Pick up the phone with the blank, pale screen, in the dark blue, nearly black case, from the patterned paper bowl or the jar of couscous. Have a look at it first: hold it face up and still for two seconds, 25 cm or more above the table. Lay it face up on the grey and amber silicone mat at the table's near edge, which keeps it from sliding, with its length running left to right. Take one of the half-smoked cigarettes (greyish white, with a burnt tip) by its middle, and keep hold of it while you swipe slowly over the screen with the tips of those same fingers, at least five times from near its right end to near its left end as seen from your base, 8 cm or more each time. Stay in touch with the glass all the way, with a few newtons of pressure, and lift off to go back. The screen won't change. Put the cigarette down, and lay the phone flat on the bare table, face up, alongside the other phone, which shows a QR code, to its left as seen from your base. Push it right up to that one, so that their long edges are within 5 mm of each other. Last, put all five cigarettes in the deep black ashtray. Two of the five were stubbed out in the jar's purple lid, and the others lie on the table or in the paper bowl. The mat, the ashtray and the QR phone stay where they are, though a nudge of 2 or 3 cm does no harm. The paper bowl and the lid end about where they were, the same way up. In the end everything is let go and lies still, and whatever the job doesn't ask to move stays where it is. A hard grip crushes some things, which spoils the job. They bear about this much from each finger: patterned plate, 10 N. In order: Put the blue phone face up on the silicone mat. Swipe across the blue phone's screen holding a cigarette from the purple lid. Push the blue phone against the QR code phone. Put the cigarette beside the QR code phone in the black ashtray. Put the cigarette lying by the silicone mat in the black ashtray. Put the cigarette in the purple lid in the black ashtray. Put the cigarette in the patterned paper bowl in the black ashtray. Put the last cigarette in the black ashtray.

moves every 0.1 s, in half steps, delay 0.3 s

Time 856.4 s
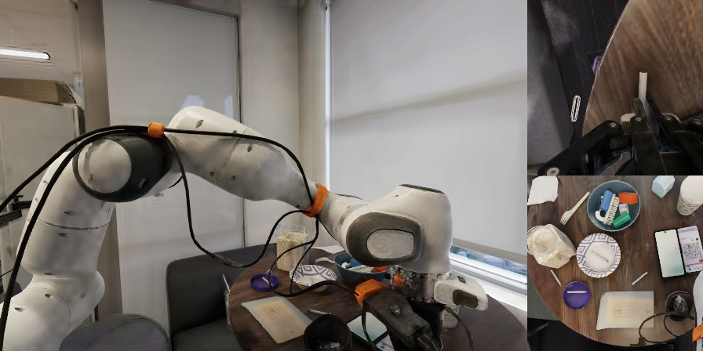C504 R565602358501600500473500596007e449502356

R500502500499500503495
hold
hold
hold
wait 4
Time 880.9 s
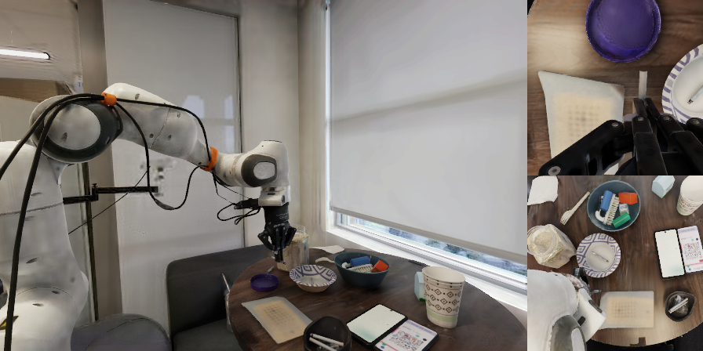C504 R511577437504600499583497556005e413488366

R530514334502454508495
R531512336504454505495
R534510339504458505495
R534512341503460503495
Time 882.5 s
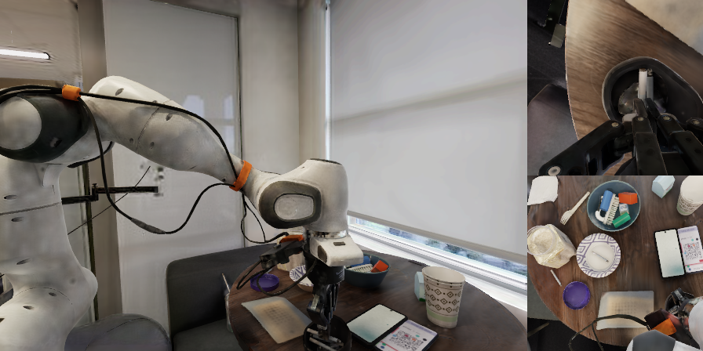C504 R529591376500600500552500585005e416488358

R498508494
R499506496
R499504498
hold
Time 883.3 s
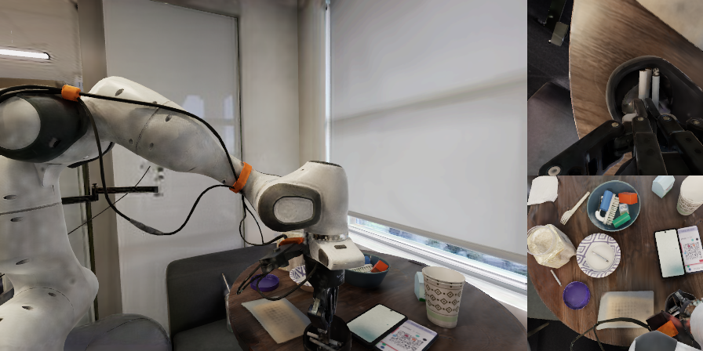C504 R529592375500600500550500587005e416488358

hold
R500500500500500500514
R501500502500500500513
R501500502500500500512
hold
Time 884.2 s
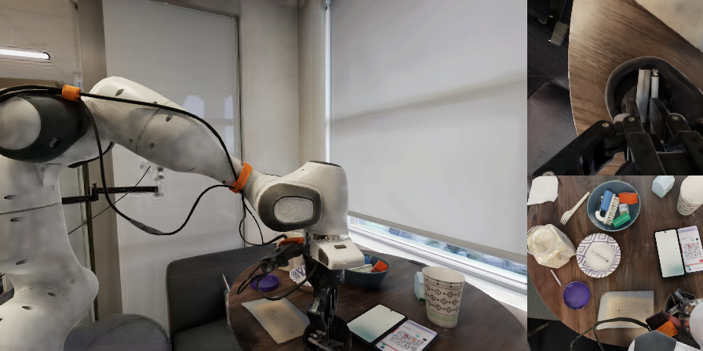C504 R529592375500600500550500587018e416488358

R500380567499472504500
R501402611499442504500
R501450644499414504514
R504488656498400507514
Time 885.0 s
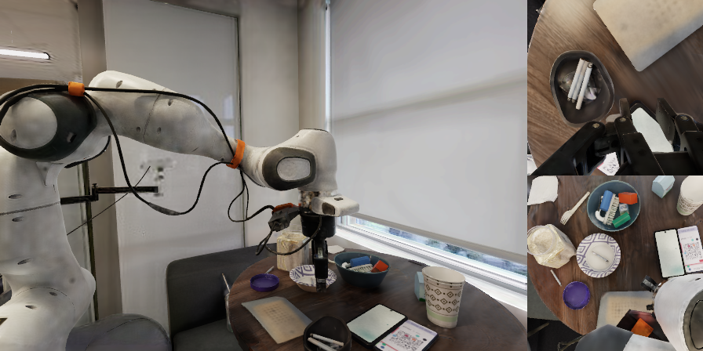C504 R531576400504600501502499600032e417488361

R521512629495386506500
R521510629495386506500
R521510636495386504500
R520512640495384504500
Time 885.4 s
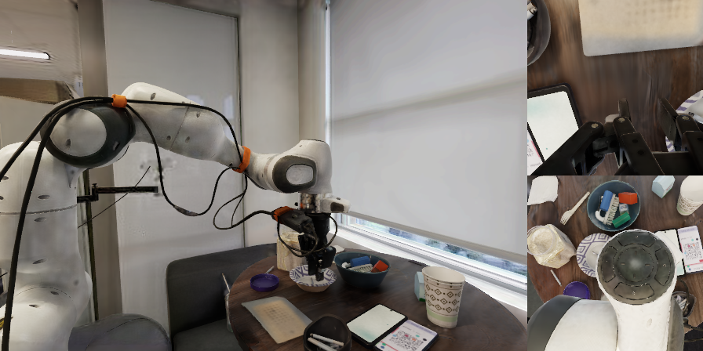C504 R533580421502600502446500584032e426491367

R520520632493394504500
R520528624493404504500
R519536582493428504500
R516538545495448506500
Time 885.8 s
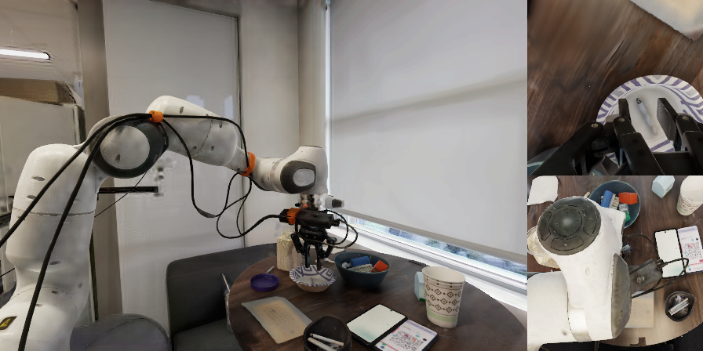C504 R535583442502600502408501540032e435496373

R511524515495470504500
R509506501497484503500
R506492500496494501500
R504486499
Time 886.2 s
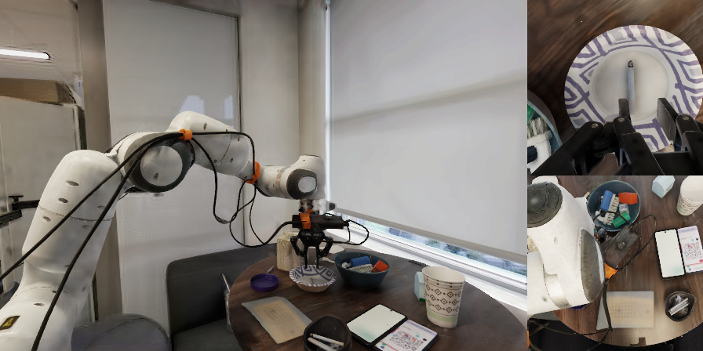C504 R536589452501600501401500511032e442501378

R504486499
R501488497
R499492498
R497496499
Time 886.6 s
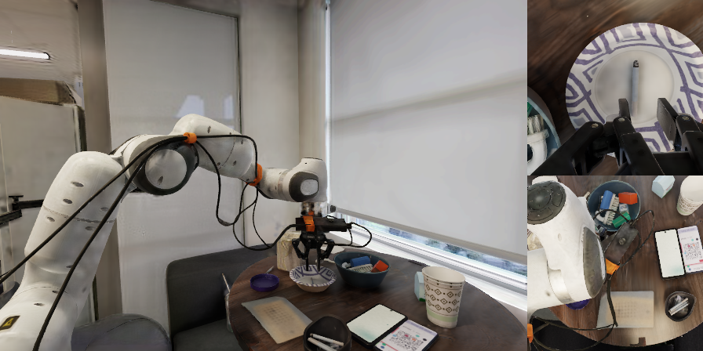C504 R537590452501600501400500507032e444502379

hold
hold
hold
hold
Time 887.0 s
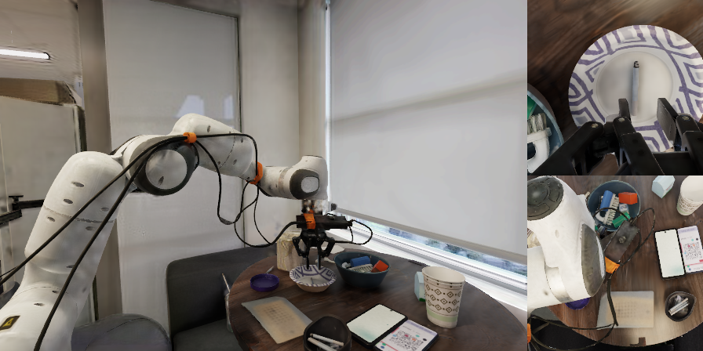C504 R537589452500600500400500507032e444502379

hold
hold
hold
hold
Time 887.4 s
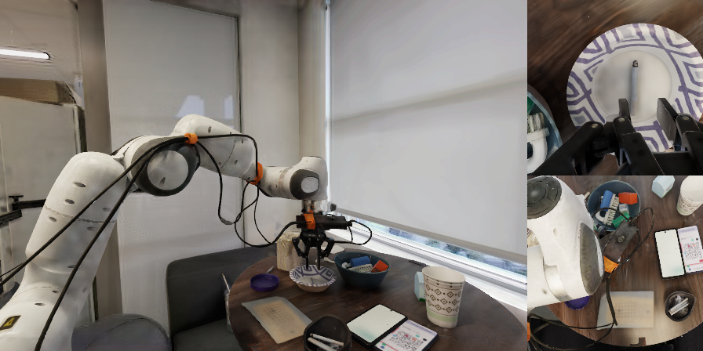C504 R537589452500600500400500506032e444502380

hold
R500510500
R500522500
R500546500
R500564500
R503566501
R503558501
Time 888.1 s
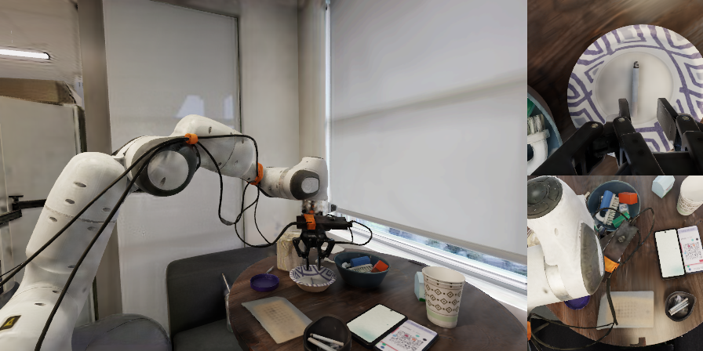C504 R537591452499600499400499507032e445503380

R503544503503502495500
R503532503505502494500
R503520503505502494500
R501512502505502494500
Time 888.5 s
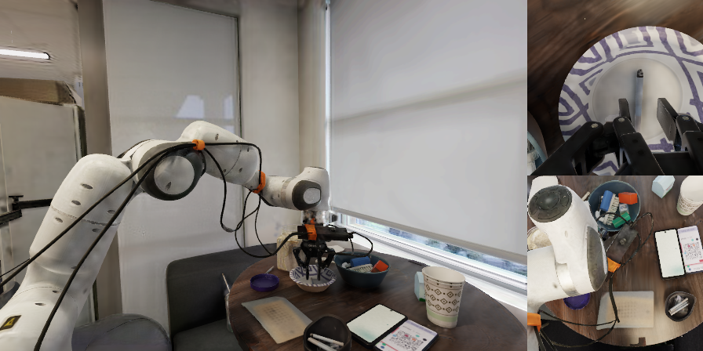C504 R537599452497600498400497506032e447504381

R501508502503502495500
R501508502503502495500
R501508502503502495500
R501508502503502495500
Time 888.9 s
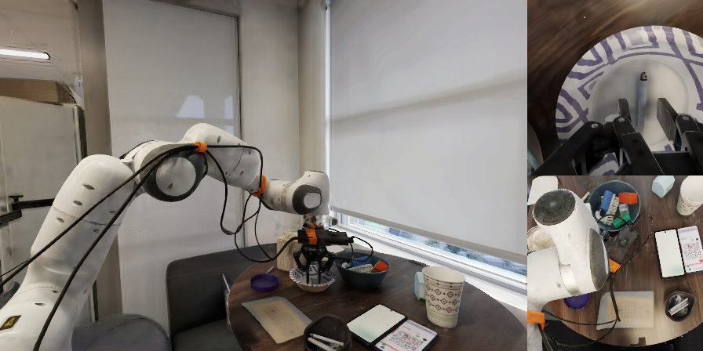C504 R537601452497600498400498506032e447505381

R500506500503502495500
hold
R497498497
R496498495
R496498495
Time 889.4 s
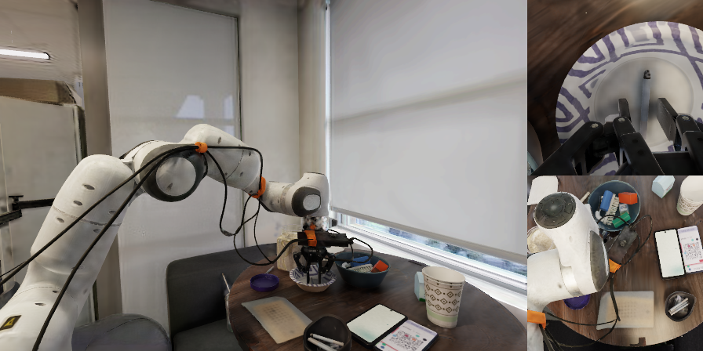C504 R537602453499600500400499506032e447505381

R497498497
hold
hold
hold
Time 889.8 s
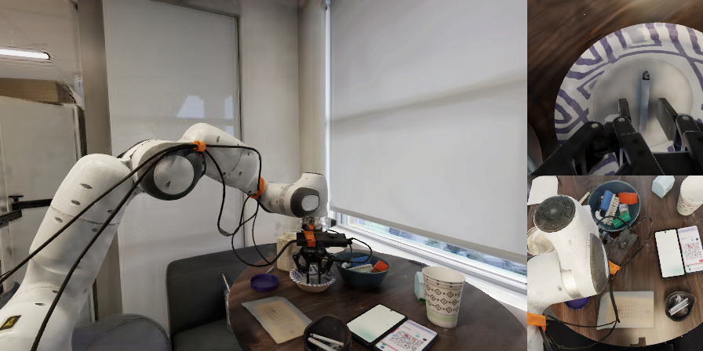C504 R537602452500600500400500507032e446504381

hold
R502498499500500500468
R502498499500500500468
R502498499500500500471
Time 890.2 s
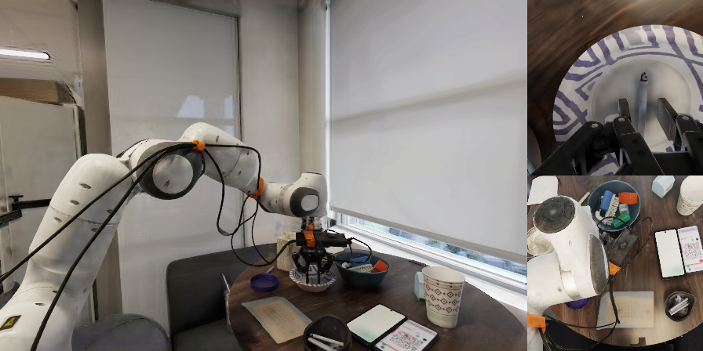C504 R537602452500600500400500507032e446504380

R502498499500500500481
R502500499500500500491
R501500502500500500494
R501500502501500502494
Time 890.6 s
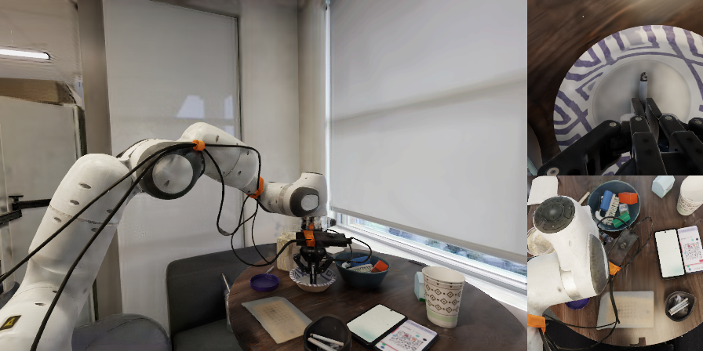C504 R537602452500600500400500507006e446504380

R501500502501500502495
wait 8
R499484503
R499468503
R497424497
R495386489
R487380439501484502495
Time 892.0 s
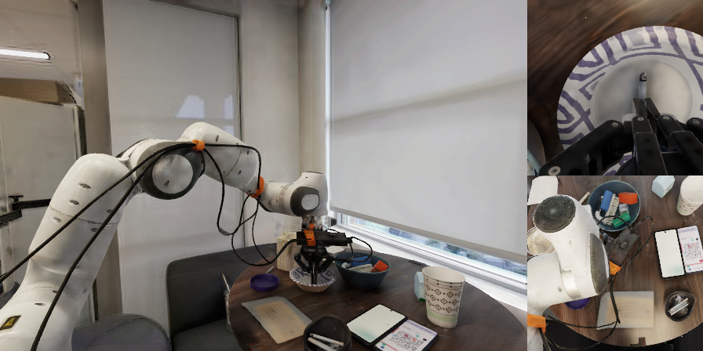C504 R537600452500600500400500507005e446503380

R479390393501466502495
R473430347501442502495
R465468318501426502495
R454496305499414503495
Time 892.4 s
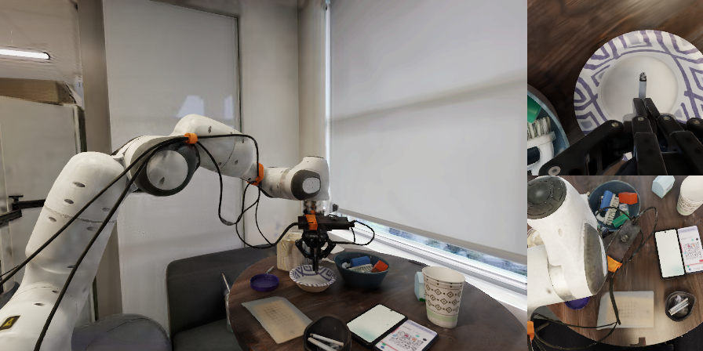C504 R539585447501600500400501502005e442500377

R450508304501406502495
R451508310502404499495
R455506313505402496495
R456506319505408496495
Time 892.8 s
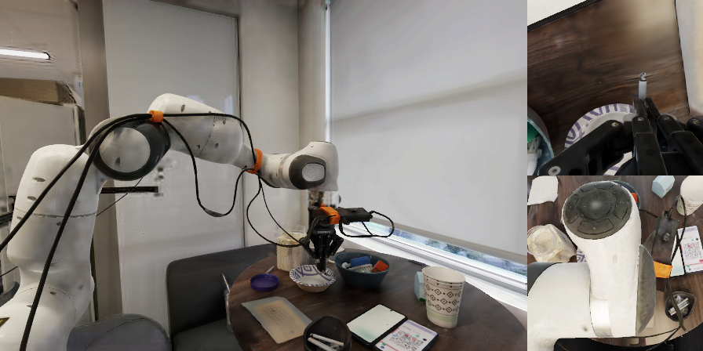C504 R537580420498600498407498463005e433494368

R458504325506414494495
R463522361506436494495
R468542397506454494495
R476560444505472494495
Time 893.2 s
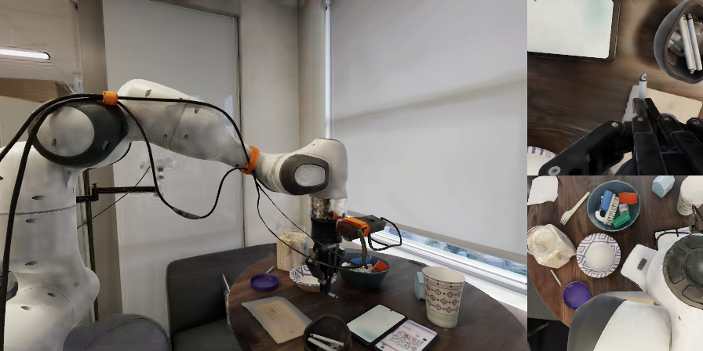C504 R533580391497600498434496425005e423489362

R485570478505482494495
R491560497505490496495
R496548501503494497495
R500530500503496497495
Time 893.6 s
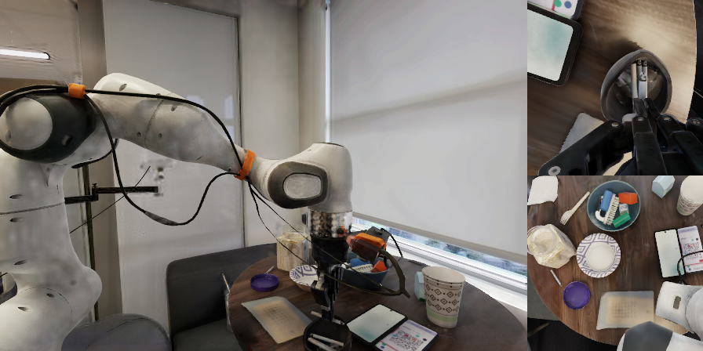C504 R531585378498600498447497415005e417488359

R504518501505496494495
R504512501505496494495
R503510501503496495495
R502508499503496495495
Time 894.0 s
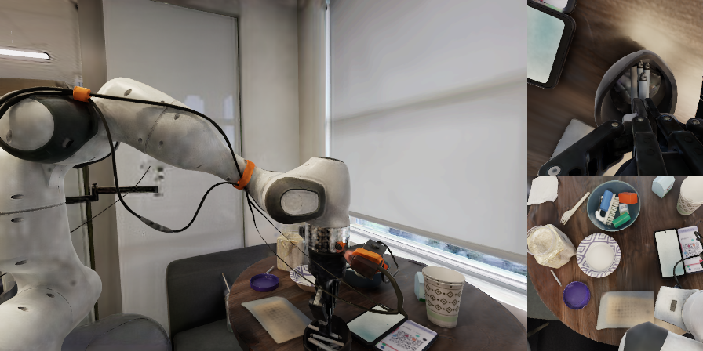C504 R530590378498600498448497414005e418488359

R502508499503496497495
R500508500
R498504501
hold
